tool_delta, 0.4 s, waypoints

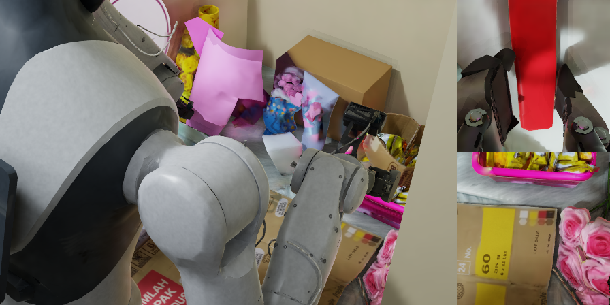R 251 837 899, 40 58 71, 87 1 -49, 120. L -194 1071 1222, -16 97 16, 69 23 -69, 26. Camera 1096, 0 66 75, 100 0 0

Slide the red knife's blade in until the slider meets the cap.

R500500500500500500500 L500501500500500500515
